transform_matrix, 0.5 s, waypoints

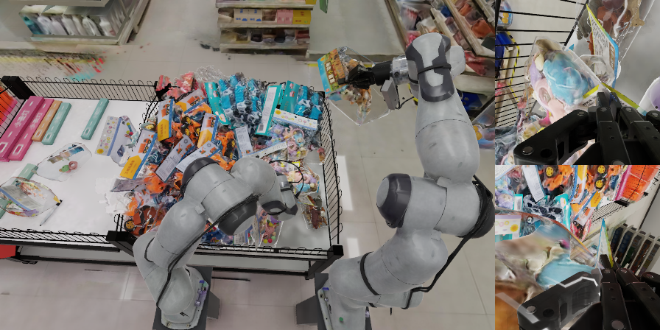R 650 -251 649, 26 80 -53, -18 58 79, 0. L 427 -121 163, 39 -58 -72, -43 57 -70, 7. Camera -129 46 1343, 51 3 -86, 5 -100 -1
right matrix: -0.948 -0.176 0.265 0.650 0.116 0.582 0.805 -0.251 -0.296 0.794 -0.532 0.649; gripper: 0.000
left matrix: -0.811 -0.432 0.394 0.427 -0.584 0.573 -0.575 -0.121 0.023 -0.697 -0.717 0.163; gripper: 0.007

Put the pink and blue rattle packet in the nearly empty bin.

right matrix: -0.948 -0.176 0.265 0.650 0.117 0.583 0.804 -0.251 -0.296 0.793 -0.532 0.649
left matrix: -0.806 -0.425 0.413 0.424 -0.591 0.541 -0.598 -0.120 0.031 -0.726 -0.687 0.185; gripper: 0.000
